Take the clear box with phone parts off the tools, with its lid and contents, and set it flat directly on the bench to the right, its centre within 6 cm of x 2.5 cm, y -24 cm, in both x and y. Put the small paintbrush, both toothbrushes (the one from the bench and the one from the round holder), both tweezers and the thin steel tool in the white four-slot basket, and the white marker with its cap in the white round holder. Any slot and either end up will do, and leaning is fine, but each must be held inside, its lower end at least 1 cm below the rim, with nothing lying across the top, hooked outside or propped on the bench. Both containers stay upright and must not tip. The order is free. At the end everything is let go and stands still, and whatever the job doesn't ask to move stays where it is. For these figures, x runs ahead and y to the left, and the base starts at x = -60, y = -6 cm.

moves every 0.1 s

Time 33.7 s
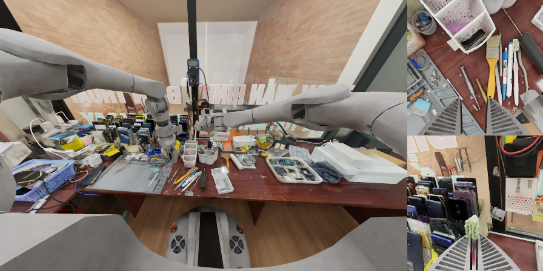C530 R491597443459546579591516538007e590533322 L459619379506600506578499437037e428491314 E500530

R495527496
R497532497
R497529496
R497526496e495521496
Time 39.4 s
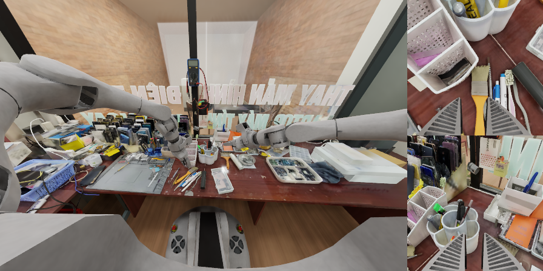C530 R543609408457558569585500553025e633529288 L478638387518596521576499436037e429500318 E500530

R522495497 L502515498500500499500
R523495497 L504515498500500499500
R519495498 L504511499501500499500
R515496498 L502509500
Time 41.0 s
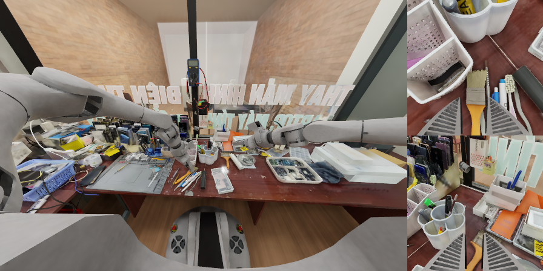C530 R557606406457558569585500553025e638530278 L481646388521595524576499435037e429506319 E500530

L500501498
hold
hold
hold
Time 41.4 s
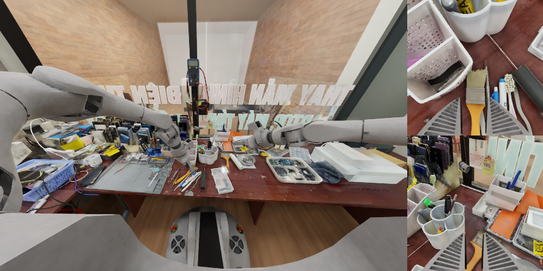C530 R558606406457558569585500553025e638530277 L481646388521595524576499435037e430505319 E500530

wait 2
L502505501497500502500
L503510502493499505500
L502513501495500504500
L502514500
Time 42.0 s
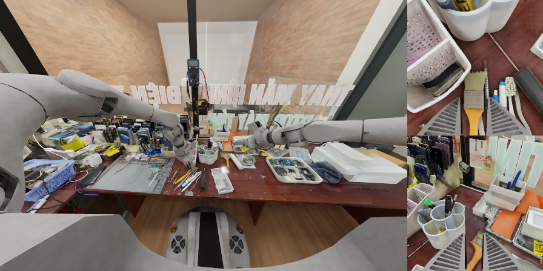C530 R557606406457558569585500553025e638530277 L483649388518597518577498436037e438507322 E500530

L499511500
L499507501
L497504502
L496503502
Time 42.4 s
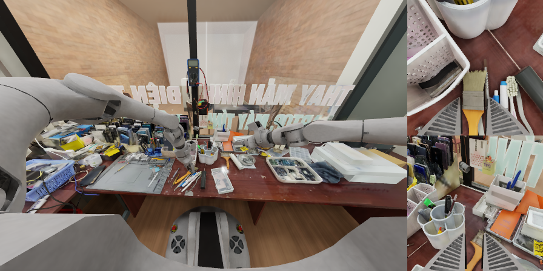C530 R558606406457558569585500553025e638530277 L483651389518597518577498436037e439509323 E500530

L496502502
L497502502
L497504502
L498506502
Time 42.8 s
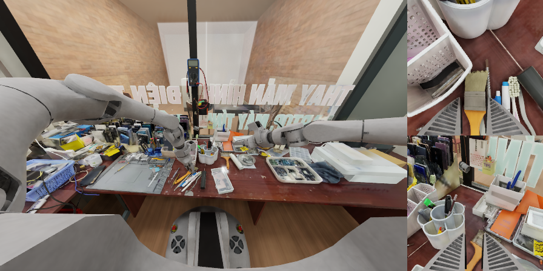C530 R558606406457558569585500553025e638530277 L483651389518597518577498436037e439509323 E500530

L498506502
L498506501
L497506500
L497506499
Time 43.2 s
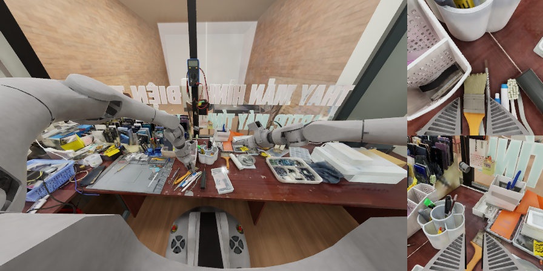C530 R558606406457558569585500553025e638530278 L483651390518597518576498436037e440509323 E500530

L500500500500500500500 B500500500
L500500500
L497499500
L497498499
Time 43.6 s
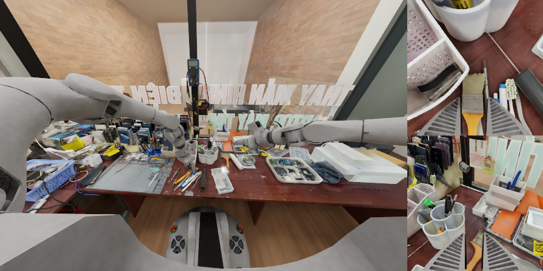C530 R558606406457558569585500553025e638530277 L484651389519597518576497435037e439509323 E500530

L496498500
L496500501
L497501501
L497501500
L497501500
L497501500
L498501500
L498501500
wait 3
L499502500
L499504499
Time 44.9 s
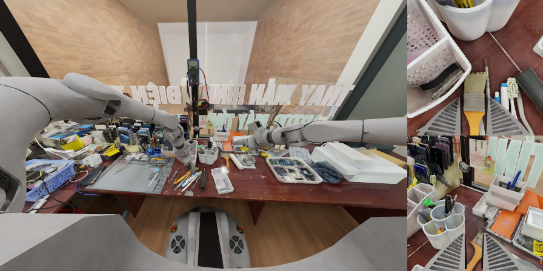C530 R558606406457558569585500553025e638530277 L483651389518597518576498436037e439509323 E500530

L499503500
L500502501
L500501502
L500501502
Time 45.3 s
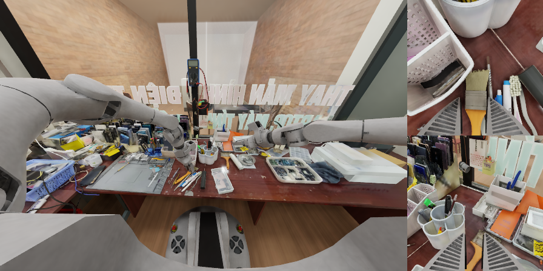C530 R558606406457558569585500553025e638530277 L482652389518597518577498436037e439509323 E500530

L500500503
L500500503
L500500503
L501500502
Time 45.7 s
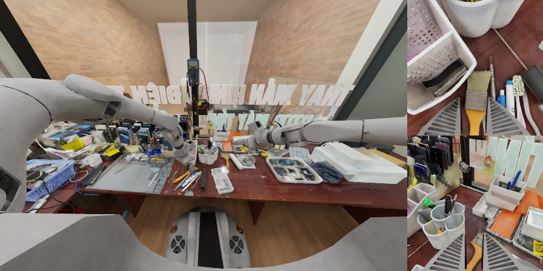C530 R558606406457558569585500553025e638530277 L481652390518597518577498436037e439510323 E500530

L502500501
L502500501
L502500501
L502500501
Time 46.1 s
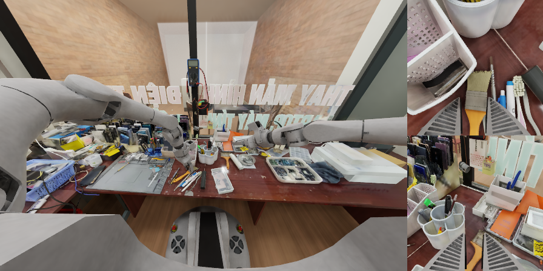C530 R558606406457558569585500553025e638530277 L481652390518597518577498436037e439510323 E500530

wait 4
L501501500
L501503500
L501503500
L501503500
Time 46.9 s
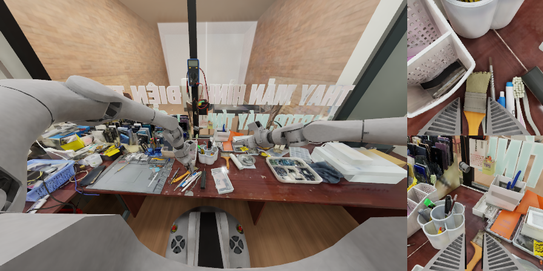C530 R558606406457558569585500553025e638530277 L482652390518597518576498436037e439510323 E500530

L500502500
L500502500
hold
L500502500
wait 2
L500502500500500500495
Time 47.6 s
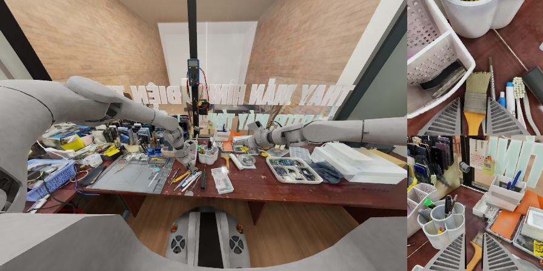C530 R558606406457558569585500553025e638530277 L482653390518597518576498436037e440511323 E500530

L500502500500500500495
L501502499500500500492
L501502498500500500492
L502502498500500500495
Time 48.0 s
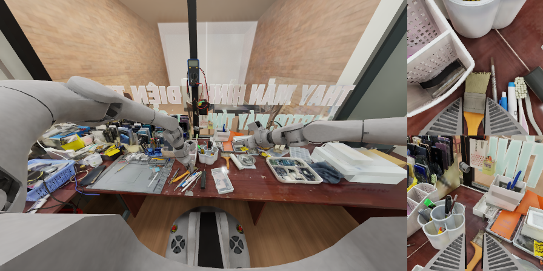C530 R557606406457558569585500553025e638530278 L481653391518597519576498436032e440511323 E500530

L502502498499500500495
L501500497499500500506
L499499496
L496494491
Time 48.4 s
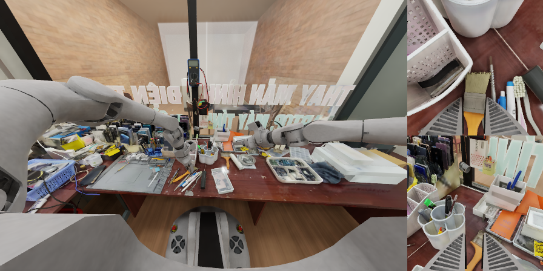C530 R558606406457558569585500553025e638530278 L482653390518597518576498435032e439510323 E500530

L492490489
L489484488
L487481486
L488483489
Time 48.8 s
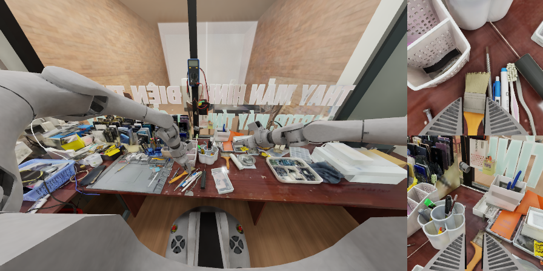C530 R558606406457558569585500553025e638530277 L478647385518597518576498435032e432505320 E500530

L491487492
L495493495
L497498497e493500498
L498500498e495502499
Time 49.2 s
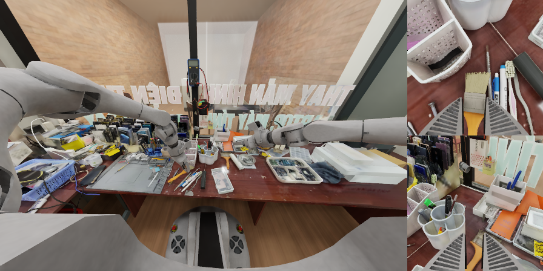C530 R558606406457558569585500553025e638530278 L477645384518597518576498435032e429503318 E500530

L497501497
L498501498
L499500498
hold
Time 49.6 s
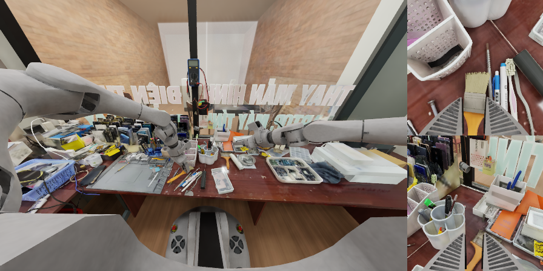C530 R558606406457558569585500553025e638530277 L476645383518597518576498436032e429504318 E500530

hold
hold
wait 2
L499495501502499498500
L499491503504498497500
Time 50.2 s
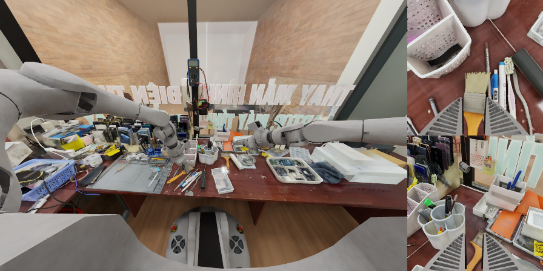C530 R558606406457558569585500553025e638530277 L476644382519596519577498436032e425503316 E500530

L498479509509496494500
L497471511512494492500
L494465512514493490500
L494463512515493490500
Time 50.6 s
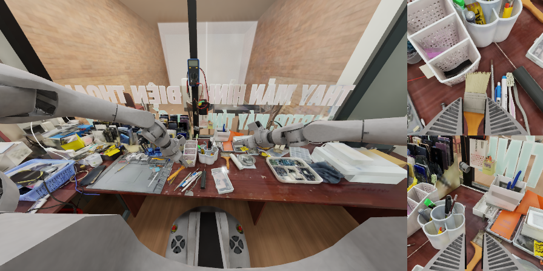C530 R558606406457558569585500553025e638530277 L474633385527589537581500442032e411502306 E500530

L495463513515493490500
L496463515515493489500e462513461
L497467520515492489500e469517467
L497475521514492489500
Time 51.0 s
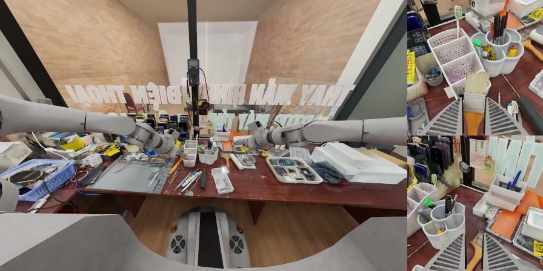C530 R558606406457558569585500553025e638530278 L473620391533577555586500449032e398505294 E500530

L500478524514493490500
L500479527514493490500
L501480527514493489500
L501480527514493489500
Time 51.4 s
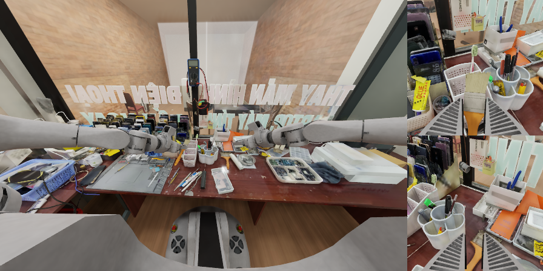C530 R558606406457558569585500553025e638530278 L473609403537555575591497458032e394512289 E500530

L502481526514493490500
L501480528514493490500
L502481527514493490500
L502482527514493490500
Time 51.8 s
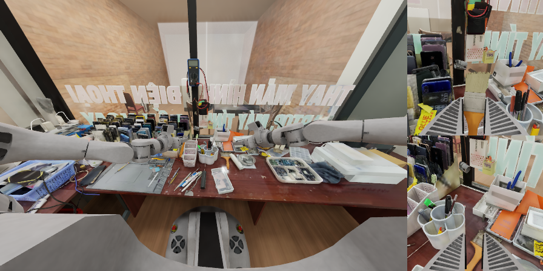C530 R558606406457558569585500553025e638530277 L473601414535536587594492466032e396518293 E500530

L504482526514494490500
L504482526514494491500
L504483526514494491500
L505483525514494490500
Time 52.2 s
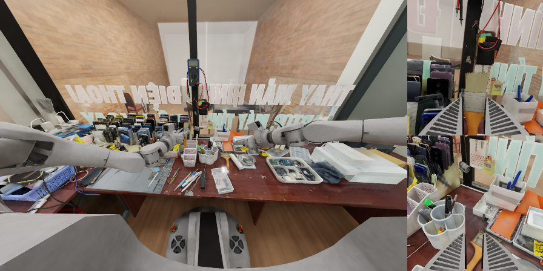C530 R558606406457558569585500553025e638530277 L472590427528509596595485474032e404529303 E500530

L506485526513495491500
L507487528511496492500
L506493517507498495500
L508502518503499498500
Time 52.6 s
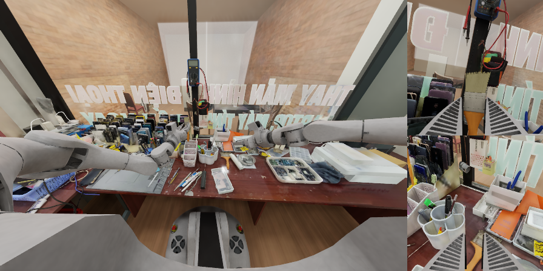C530 R558606406457558569585500553025e638530277 L473586435523495597595480477032e413538309 E500530

L507503528502499498500
L508515520e521524506
L507530508e519531501
L505546498
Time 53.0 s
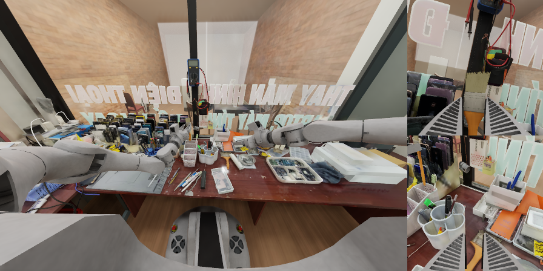C530 R558606406457558569585500553025e638530277 L475593444522492597595479477032e422547312 E500530

L504542495
L503527495
L503523496
L502521497
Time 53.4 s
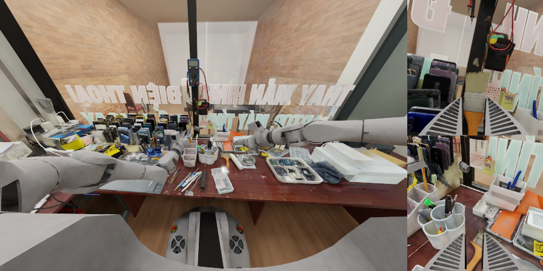C530 R558606406457558569585500553025e638530277 L475605443522493597595479477032e428556311 E500530

L503522496
L503516497
L503513497
L502510498
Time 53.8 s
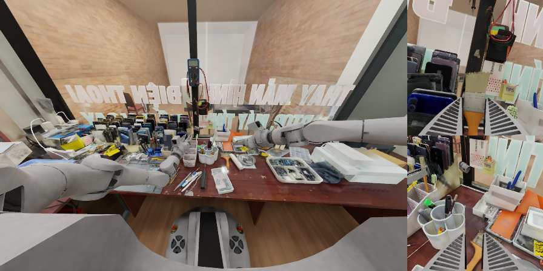C530 R558606406457558569585500553025e638530277 L475611442522493597595479477032e432560311 E500530

L502508498
L502506498
L502505498
L501505499
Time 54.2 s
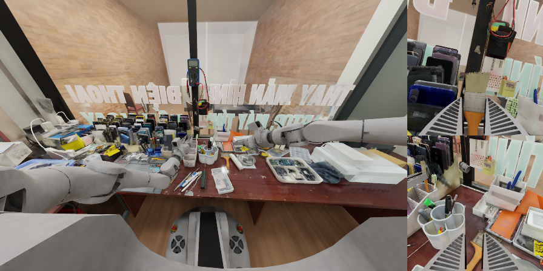C530 R558606406457558569585500553025e638530277 L475614442522493597595479477032e434563310 E500530

L501503499
L502503499
L502503499
L502502499
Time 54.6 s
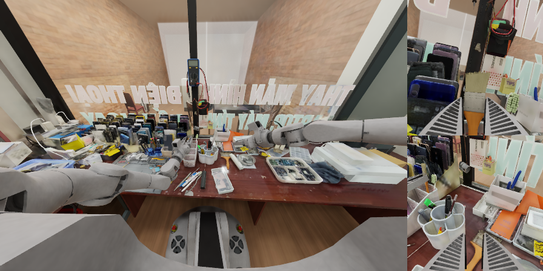C530 R558606406457558569585500553025e638530277 L475616442522493597595479477032e436565310 E500530

L501499499
L501498499
L501497499
L501498499
L500498500
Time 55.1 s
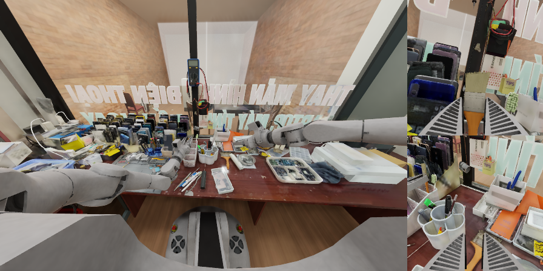C530 R558606406457558569585500553025e638530277 L476616441522493597595479477032e436565309 E500530

hold
hold
hold
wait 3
L500500500500500500514
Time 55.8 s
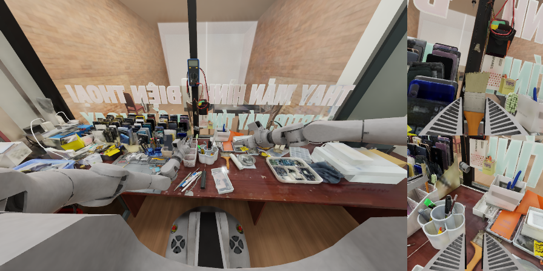C530 R558606406457558569585500553025e638530277 L476616441522493597595479477034e437565309 E500530

L500500500500500500509
hold
hold
hold
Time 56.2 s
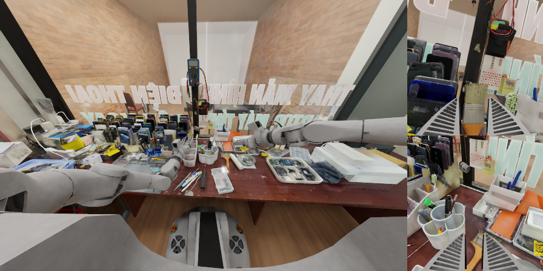C530 R558606406457558569585500553025e638530277 L476616441522493597595479477041e437565309 E500530

hold
L499498493499501501500
L497497486497502502500
L492493477495502504500
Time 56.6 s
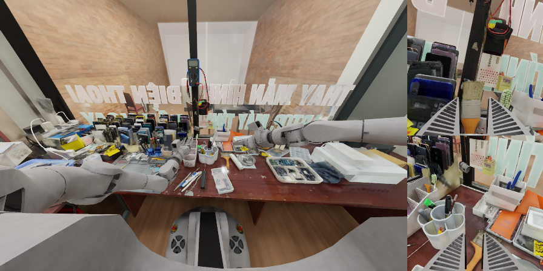C530 R558606406457558569585500553025e638530277 L476616436524496597595480476041e430561309 E500530

L490492470492503506500
L489490476493502505500
L491493477492503506500
L497502470488505508500
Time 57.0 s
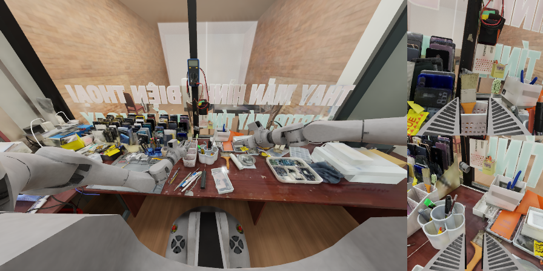C530 R558606406457558569585500553025e638530277 L475616424529511595595484473041e413547306 E500530

L499506472486505510495e464463482
L503507477486505510495e471467483
L504514475485506510492
L504514475486506510492
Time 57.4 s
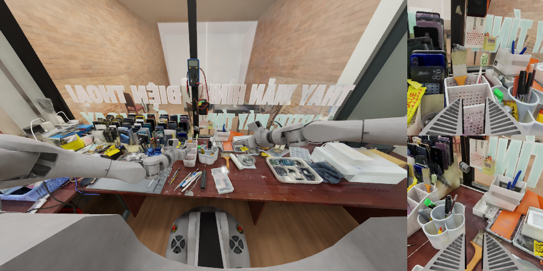C530 R558606406457558569585500553025e638530277 L477621413534535587594490468030e403534300 E500530

L505511475486506511492
L506512475485506511492
L506511476486506510492
L507512475486506510493
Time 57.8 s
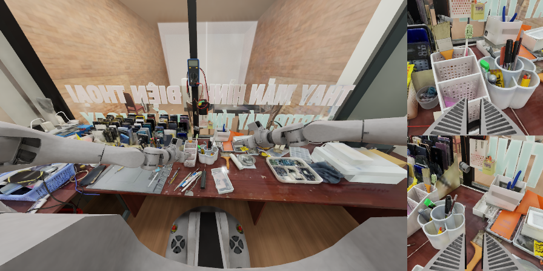C530 R558606406457558569585500553025e638530277 L480628402534558574592495461017e401524299 E500530

L507513474486507510500
L508512475486507510500
L509512474486507510500
L508512476486507511500
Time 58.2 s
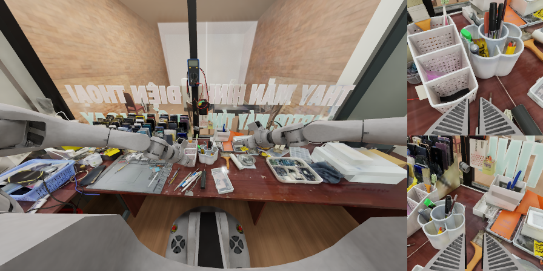C530 R558606406457558569585500553025e638530277 L484633392532574559589498455014e403517302 E500530

L507513476486507511500
L507512476486508511500e522492519
L506512477487507510500e524495519
L503517475487506510500
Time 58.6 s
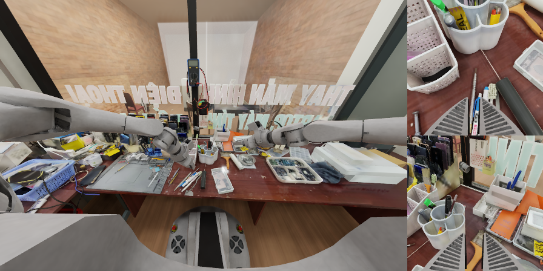C530 R558606406457558569585500553025e638530277 L487639381524590537584499446014e413512311 E500530

L503511483491505508500
L503506489493504506500
L502506489494503505500
L502505490495503504500
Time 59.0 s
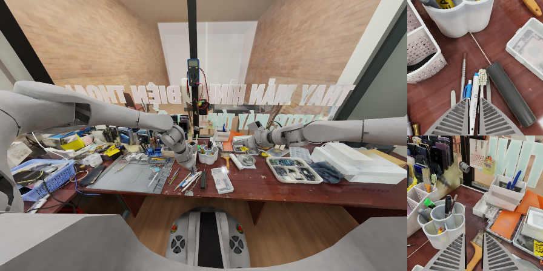C530 R558606406457558569585500553025e638530277 L489643376519595526582499443014e421511316 E500530

L501504492495503504500
L500503493496502503500
L500502495497502502500e506502503
L499503495497502502500
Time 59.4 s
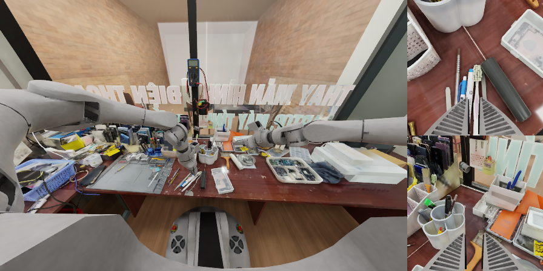C530 R558606406457558569585500553025e638530277 L490644374517596521580499441014e425510318 E500530

L499505492497501503500
L500505492497501503500
L498504495498502503500
L497503496
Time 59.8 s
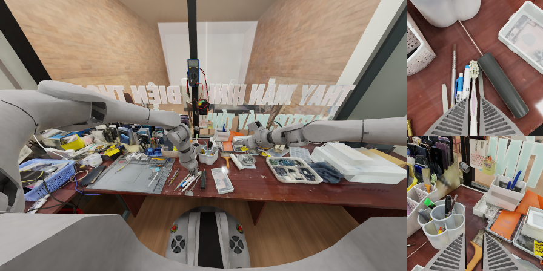C530 R558606406457558569585500553025e638530277 L491645372514597518580499440014e428511319 E500530

L498502497
L497501498
L497501498
L497501498
